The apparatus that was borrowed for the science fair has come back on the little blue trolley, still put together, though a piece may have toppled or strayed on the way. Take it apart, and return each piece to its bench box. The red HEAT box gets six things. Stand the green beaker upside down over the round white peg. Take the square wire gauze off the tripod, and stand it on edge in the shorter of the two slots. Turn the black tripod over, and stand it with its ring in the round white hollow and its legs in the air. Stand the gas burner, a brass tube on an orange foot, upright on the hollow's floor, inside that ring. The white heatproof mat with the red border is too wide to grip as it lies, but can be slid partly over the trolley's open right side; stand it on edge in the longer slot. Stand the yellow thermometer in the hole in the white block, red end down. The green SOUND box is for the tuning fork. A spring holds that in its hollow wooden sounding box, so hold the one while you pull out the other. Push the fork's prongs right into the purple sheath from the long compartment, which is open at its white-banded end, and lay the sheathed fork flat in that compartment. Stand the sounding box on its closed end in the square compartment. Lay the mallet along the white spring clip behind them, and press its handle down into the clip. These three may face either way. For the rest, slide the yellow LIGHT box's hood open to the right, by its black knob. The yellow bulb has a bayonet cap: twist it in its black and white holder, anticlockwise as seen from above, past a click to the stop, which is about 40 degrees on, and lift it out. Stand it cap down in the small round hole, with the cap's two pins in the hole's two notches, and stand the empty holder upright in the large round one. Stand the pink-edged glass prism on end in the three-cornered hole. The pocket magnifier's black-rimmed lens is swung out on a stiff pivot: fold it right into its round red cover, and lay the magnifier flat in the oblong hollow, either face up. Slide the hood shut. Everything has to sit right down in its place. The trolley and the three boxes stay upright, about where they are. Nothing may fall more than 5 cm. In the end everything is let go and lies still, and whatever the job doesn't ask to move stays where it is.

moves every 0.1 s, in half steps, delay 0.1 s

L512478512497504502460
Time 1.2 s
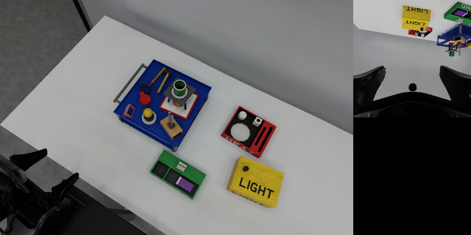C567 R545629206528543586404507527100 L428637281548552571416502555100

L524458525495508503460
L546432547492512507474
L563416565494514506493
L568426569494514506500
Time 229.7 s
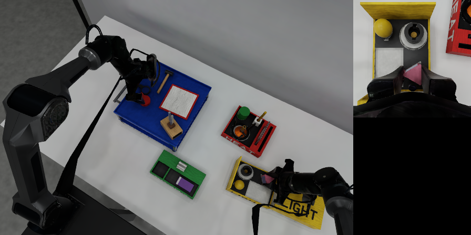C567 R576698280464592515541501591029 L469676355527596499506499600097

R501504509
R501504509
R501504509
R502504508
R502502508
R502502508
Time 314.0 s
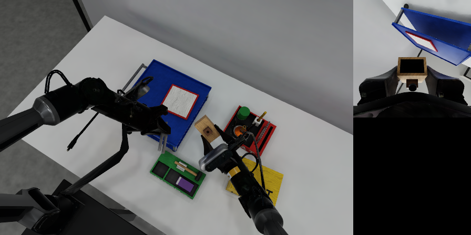C567 R524663310462526589425548454043 L491644304568573492427567490007

R486486492484518523490 L420504533531500517494
R488486491482518524490 L418504534532500519494
R488488488483518526490 L415504533533500520494
R490488487484518523490 L421502532530500520494
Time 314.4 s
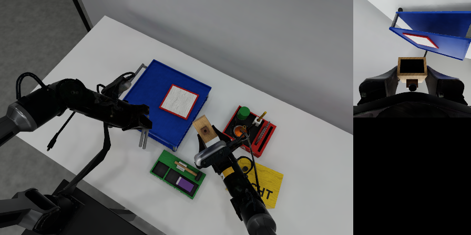C567 R521661309468530590415534459043 L478644308562579504421562501007

R492490486484518523490 L417502532529500522493
R492494486483518526490 L415500533529500522494
R493494488485516525490 L420500533526500522494
R493496488485516525490 L419500531527498523494
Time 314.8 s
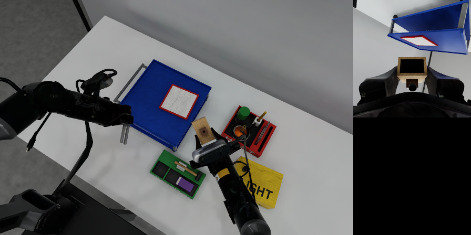C567 R519660307473535590408519465043 L465643312553583516415552510007

R492496486484518523490 L414498531527498526494
R494498485484518523490 L419498531526498524494
R494498485484518523490 L417494532525498527494
R493500483485518525490 L414492531526496529494
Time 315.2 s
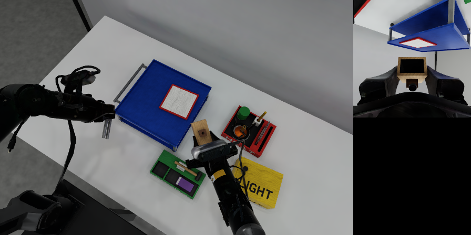C567 R518661306478541589404505473043 L452642316543586527410540515007

R495500484485516522490 L418490529522496526494
R495502484484516523490 L415488529523496528494
R494504482484516523490 L412486528522494529494
R495502484485516522490 L417484525522494529494
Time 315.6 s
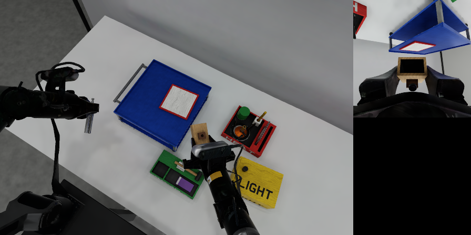C567 R517662303481546586402491483043 L439641319530587538405526516007

R494502485485518525490 L415482524520494530494
R493504483485518525490 L411478522520494530494
R494502485486516524490 L415478522517494529494
R491502484486518527490 L445484516512496521494
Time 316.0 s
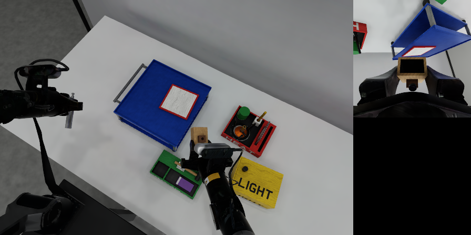C567 R516664301483552584403478495043 L426638322516587548402510515007

R490502483483522531490 L470490513507498512494
R489506481481524534490 L485492511506500506494
R487506482479526535490 L490492511505500504494
R486506485480526537490 L493492511505500504494
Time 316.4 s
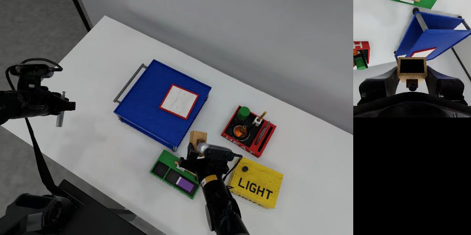C567 R514666298485558580408462510043 L422637322511586549401504514007

R487504486482526536490 L493492511506500503494
R487502489482526536490 L493492511
R485502490482526536490 L494492510
R483500491482526536490 L498492508
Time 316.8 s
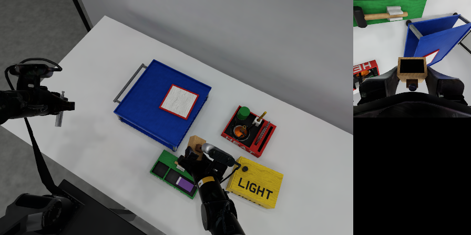C567 R512669296485565574420448529043 L421637323510586550401503514007

R484502493483526535490 L500494507
R485518474474514522490 L500496504
R485536455467504510490
R488536456470496504490
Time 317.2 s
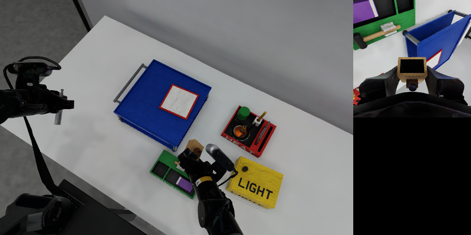C567 R510672293483572567434441546043 L421636324510585552401503514007

R485524467475506512490
R482514481478516522490
R477510488479524528490
R475510489479526531490
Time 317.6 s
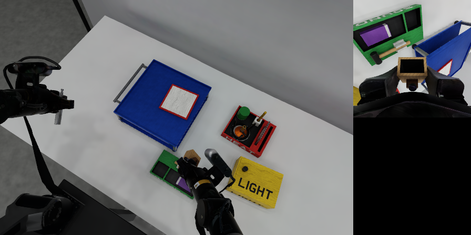C567 R508676287480580557440444558043 L421636324510585552401503514007

R475514489477528532490
R474516487474528531490
R475514489474528531490
R474514492474528531490
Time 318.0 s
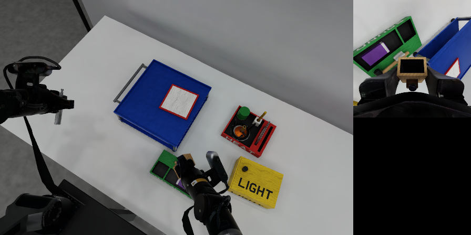C567 R504678286475583550460444573043 L421636324510585552401503514007

R474512492474528531490
R474512495472528532490
R474512495472528532490
R476512495472528532490
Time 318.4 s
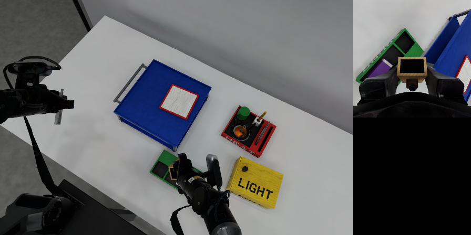C567 R500680285468584543482450585043 L421636324510585552401503514007

R476512495472528532490
R477510497471528533490
R477510497470526532490
R478508499470526532490
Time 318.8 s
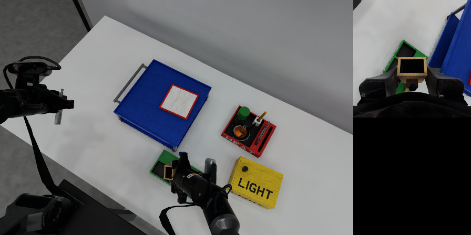C567 R496682285459584536504462593043 L421636324510585552401503514007

R478506501470526532490
R479504503471526533490
R478504506469526534490
R478502506469526534490
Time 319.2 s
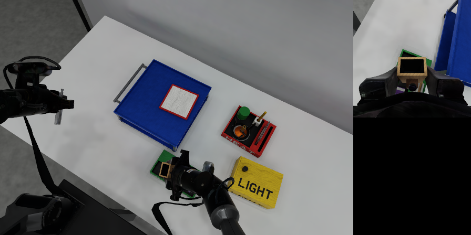C567 R492683286450581530523479595043 L421636324510585552401503514007

R480500509469526534490
R481500511469526534490
R483500515471524533490
R486500515472522532490
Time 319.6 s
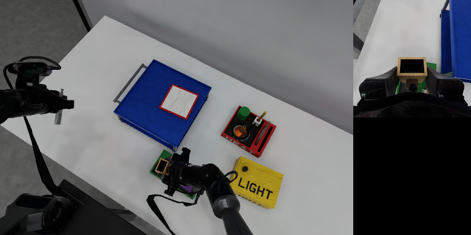C567 R489684288441576526539499592043 L421636324510585552401503514007

R490498511480516525490
R492500507483512519490
R494504506487510517490
R494508506487510517490
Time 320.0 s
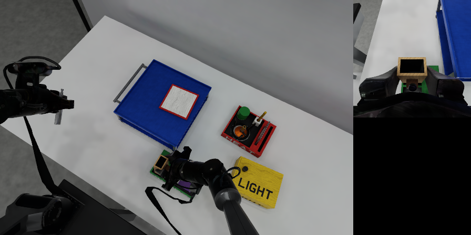C567 R488685290434571525547513587043 L421636324510585552401503514007

R494510506487510517490
R495506503489506513490
R497500502493502508490
R497496499496500505490
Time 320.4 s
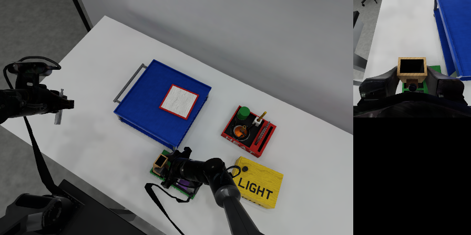C567 R487687291431568525550520584043 L421636324510585552401503514007

R499494498496500505490
R501496497
R501496497
hold
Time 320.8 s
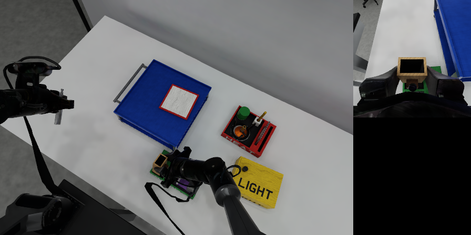C567 R487687291430567524550522584043 L421636324510585552401503514007

hold
hold
hold
hold
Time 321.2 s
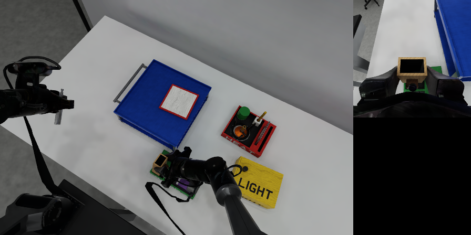C567 R487686291429567523550523583043 L421636324510585552401503514007

R503506498501500497490
R507512496501502495490
R507512496
R507516496
R505518497
R504516495
R504518495
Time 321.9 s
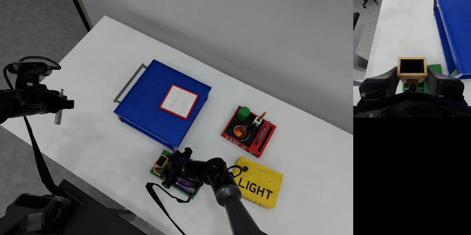C567 R487688291430568524551523583043 L421636324510585552401503514007

R503518498
R503518498
R503518498
R503516498
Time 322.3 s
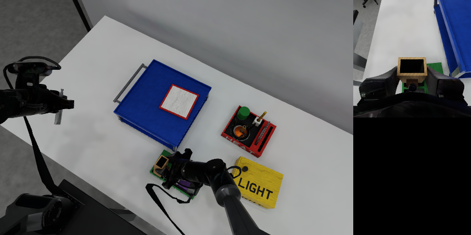C567 R487690291430568524550523583043 L421636324510585552401503514007

R503518498
R505512504
R505506509501498497490
R504500511
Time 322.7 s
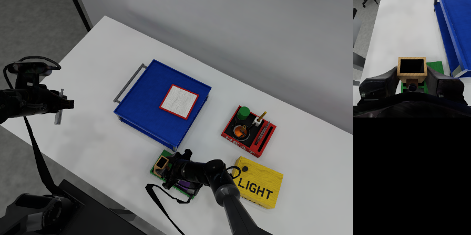C567 R487691291430568524550523583043 L421636324510585552401503514007

R500496504505498497490
R495494499509498495490
R494494497510498494490
R494494497512500493490
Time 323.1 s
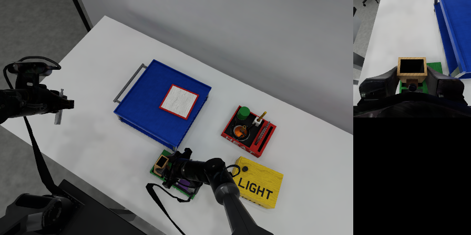C567 R487691291431568523550521584043 L421636324510585552401503514007

R495494496512500493490
R495496496512500493490
R495496496514500492490
R495496496514500492490
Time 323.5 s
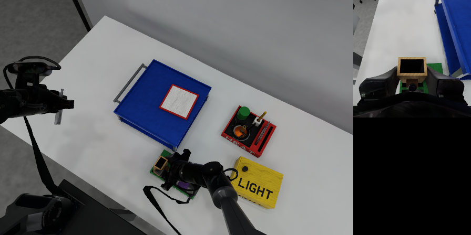C567 R487692291433569527550516585043 L421636324510585552401503514007

R495498496513500490490
R497498495513500490490
R497498495513500490490
R497498495514498492490
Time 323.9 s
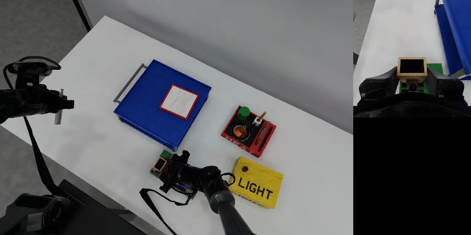C567 R486692290435570530550509586043 L421636324510585552401503514007

R497500495514498492490
R497500495514500492490
R496500493513500490490
R499502494509500492490
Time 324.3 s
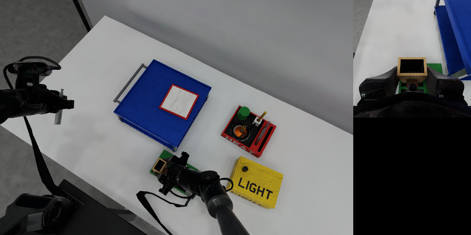C567 R486693289437570534550503586043 L421636324510585552401503514007

R500506493503500494490
R500508493
R500512493
R500516493
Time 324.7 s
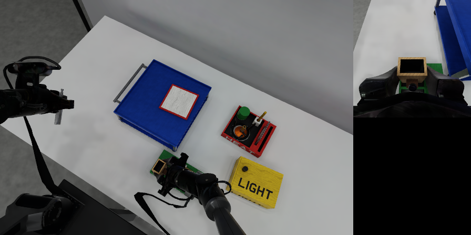C567 R486693289439570536550500586043 L421636324510585552401503514007

R500516493
R500522493
R499524491
R499522491
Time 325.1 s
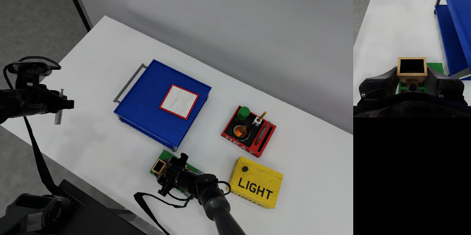C567 R486694289438570536551500586043 L421636324510585552401503514007

R501512495499500498490
R503508498
R503504501498500501490
R502504499
